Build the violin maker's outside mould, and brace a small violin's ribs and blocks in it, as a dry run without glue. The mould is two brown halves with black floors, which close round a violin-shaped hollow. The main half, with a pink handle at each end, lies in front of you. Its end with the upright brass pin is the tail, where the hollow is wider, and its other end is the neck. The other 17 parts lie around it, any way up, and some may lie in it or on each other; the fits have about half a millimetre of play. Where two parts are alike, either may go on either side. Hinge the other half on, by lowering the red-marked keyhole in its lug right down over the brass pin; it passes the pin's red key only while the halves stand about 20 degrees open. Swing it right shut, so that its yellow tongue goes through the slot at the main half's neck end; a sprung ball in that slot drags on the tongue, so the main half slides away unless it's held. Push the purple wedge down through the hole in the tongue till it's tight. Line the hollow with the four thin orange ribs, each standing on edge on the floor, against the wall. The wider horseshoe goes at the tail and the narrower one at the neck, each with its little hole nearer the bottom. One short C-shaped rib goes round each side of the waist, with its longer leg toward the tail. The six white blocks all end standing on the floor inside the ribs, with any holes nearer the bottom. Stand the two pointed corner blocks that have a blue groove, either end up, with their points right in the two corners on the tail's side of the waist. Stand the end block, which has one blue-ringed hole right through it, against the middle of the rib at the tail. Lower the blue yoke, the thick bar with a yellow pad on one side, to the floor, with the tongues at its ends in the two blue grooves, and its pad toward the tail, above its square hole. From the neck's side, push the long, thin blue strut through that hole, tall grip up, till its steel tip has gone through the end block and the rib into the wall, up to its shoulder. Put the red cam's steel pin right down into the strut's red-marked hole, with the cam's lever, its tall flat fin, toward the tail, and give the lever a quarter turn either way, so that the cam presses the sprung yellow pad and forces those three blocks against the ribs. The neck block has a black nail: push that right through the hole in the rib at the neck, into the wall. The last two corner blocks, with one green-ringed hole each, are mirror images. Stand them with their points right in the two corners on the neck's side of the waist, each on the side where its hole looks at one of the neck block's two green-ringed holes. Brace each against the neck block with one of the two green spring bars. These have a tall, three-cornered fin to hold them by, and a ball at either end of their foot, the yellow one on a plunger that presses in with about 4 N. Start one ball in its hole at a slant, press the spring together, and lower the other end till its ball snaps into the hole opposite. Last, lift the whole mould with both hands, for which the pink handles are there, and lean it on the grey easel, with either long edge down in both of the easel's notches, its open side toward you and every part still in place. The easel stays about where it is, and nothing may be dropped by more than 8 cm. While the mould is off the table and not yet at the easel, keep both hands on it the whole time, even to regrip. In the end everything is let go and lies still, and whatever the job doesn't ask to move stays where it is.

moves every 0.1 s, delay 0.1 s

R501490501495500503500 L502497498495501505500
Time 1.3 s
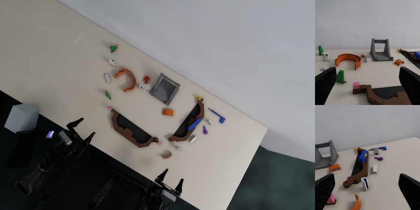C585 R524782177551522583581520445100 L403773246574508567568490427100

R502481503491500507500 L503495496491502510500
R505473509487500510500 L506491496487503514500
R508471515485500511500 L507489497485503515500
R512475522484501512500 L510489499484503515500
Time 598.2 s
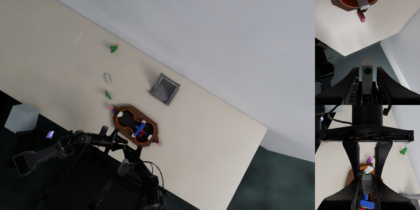C585 R457759218441552562545458579015 L456766221584551481544457579029

L478486502
L476486501
L476487505505503500500
L477489509509504500500
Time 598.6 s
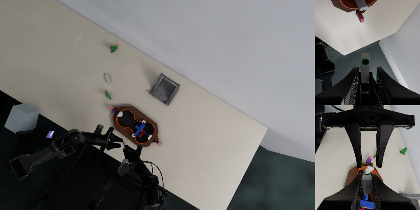C585 R457759218441552562545458579015 L450762223585550482543457579029

L479492513516505499500
L481493516522507499500
L482495518525508499500
L483497519526508500500
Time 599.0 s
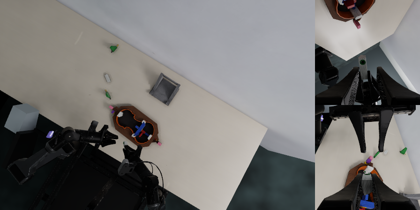C585 R457759218441552562545458579015 L444761228584553486546446571029

L483498518526508501500
L483498518526508502500
R497505504493502500490 L483498517526508503500
R495510509487503501490 L483498517526509503500
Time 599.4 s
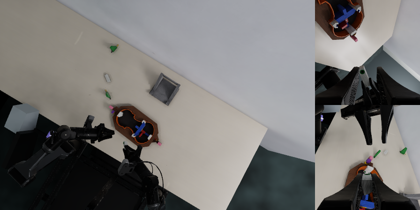C585 R456759218441553561545459579015 L439761235582557495551431551029

R493515515481505501490 L483499517526509504500
R492518517479506501490 L483499517526509504500
R491521518479508500490 L483499517526509505500
R492523518479510499490 L482499517525509506500
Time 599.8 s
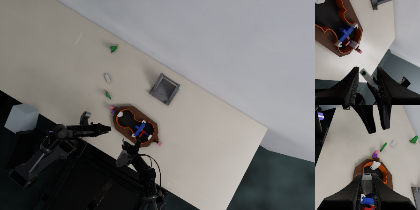C585 R454765223444563553551475583015 L434762241580560503557423528029

R492525519480511498490 L482499517525509507500
R493526520480512497490 L482499516525509508500
R493528521482514496490 L481499516525509508500
R494529521483515495490 L481499516524509509500
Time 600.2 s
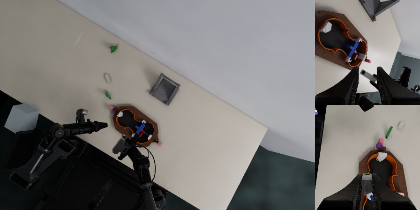C585 R451774230451575544561493579015 L429763248576564512564424503029

R494530522484516494490 L480499517524510509500
R495530522485517494490 L480499516524510510500
R495532523487518493490 L479499515523510511500
R495533523488519493490 L479499514523510512500
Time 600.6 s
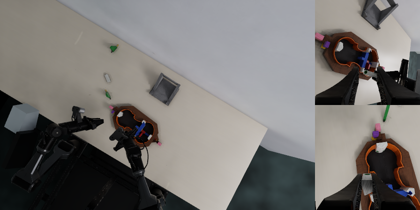C585 R448785237463586536574503568015 L423764253571567521571432479029

R494532523491519492490 L480499514522510512500
R496529520493517493490 L482499512519509511500
R497522516495514494490 L485498510516508509500
R499517513497511495490 L485498509515507509500
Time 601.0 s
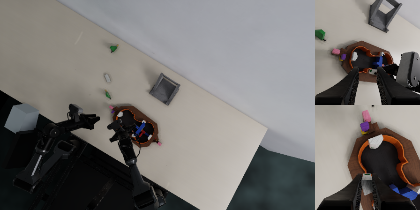C585 R446797243477592532586504551015 L417765258565570528575447460029

R499513511499509496490 L486498508514507508500
R500511510500507496490 L487498508513506508500
R500508508500506497490 L489498506511505507500
R501502506501503498490 L490499505509504506500
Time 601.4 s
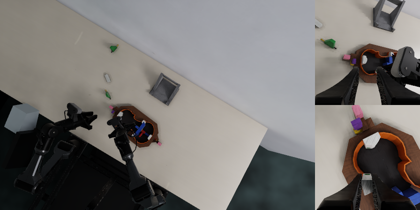C585 R445803246483594530590502543015 L414765261561572533575459449029

R502498504 L490499505509504506500
R502495503 L490499506509504506500
R502495503 L490500505509504506500
R502495503 L490501506509503506500
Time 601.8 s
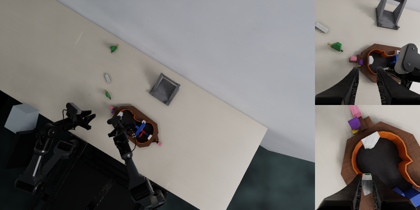C585 R445805246485594530591502541015 L411765262559573535575467443029

R502495503 L492500504507502504500
R502495503 L494500503505501503500
R502495503 L496500502503500501500
R502495503 L496500501
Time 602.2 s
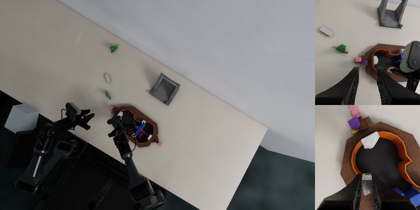C585 R445805247485594530591501541015 L410766263557573537575473439029

R501496502 L497500501
R500497501 L498499501
R500497501 L498499500
R500497501 L498499500
R500497501 L498499500
R501498500
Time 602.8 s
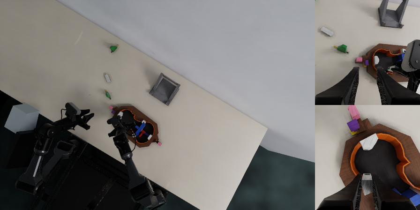C585 R445804247485594531591500541015 L409766263557573538575473439029

hold
hold
hold
hold
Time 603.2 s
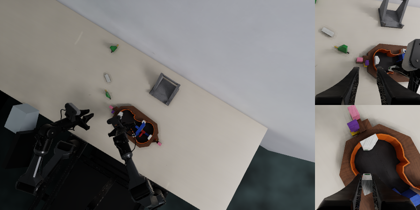C585 R445804247485594531591500541015 L409766263557573539575474439029

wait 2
R501502500
R502505501
R502507501
R501507501
R501508501
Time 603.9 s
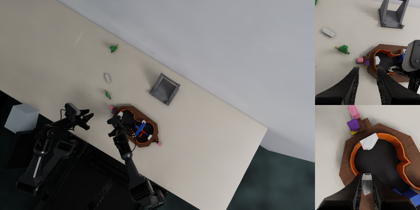C585 R445804247485594531591500542015 L409765263556573539575474439029

R501510501
R501512501
R501514501
R501515501
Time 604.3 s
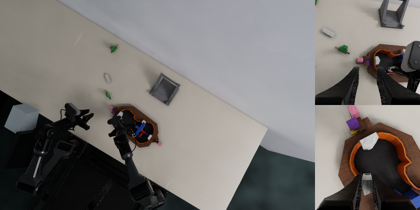C585 R445806247485594532591500542015 L409765263556573539575474439029

R501515501
R501512501
R500512500
R499512498
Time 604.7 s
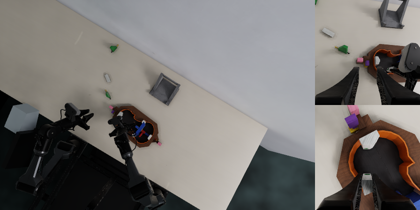C585 R445808247485594532591500542015 L409765263556573539575474439029

R498513498
R499513497
R499513497
R499512496
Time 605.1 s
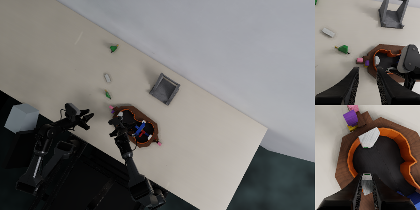C585 R445810247485594532591500541015 L409765263556573539575474439029

R499511496
R499509497
R500508498
R500507498
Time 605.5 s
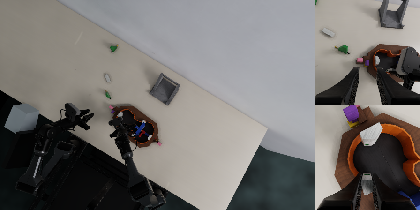C585 R445812246485594532591500541015 L409765263556573539575474439029

R500507499
R501506500
R502506501
R503506501
R501506500
R501506500
R501506500
R501506500
R501506500
R501506500
R501505500
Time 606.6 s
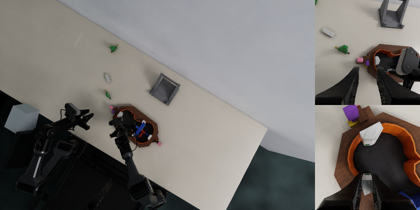C585 R445813246485593532591500541015 L409765263556573539575474439029

R501503500
R501502500
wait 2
R501501500499501500519
R501501500499501500519
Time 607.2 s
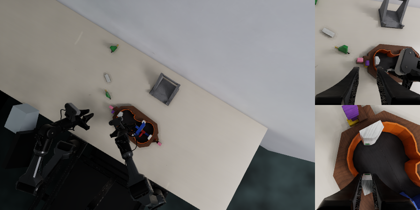C585 R445814246485594532591500541016 L409765263556573539575474439029

R501500500500501500515
hold
hold
hold
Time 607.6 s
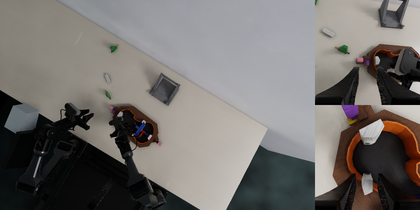C585 R445814245485594532591500541032 L409765263556573539575474439029

hold
R501497500
R501494499501499500500
R501490497
R502486496
R501480494
R501478492
R502481491
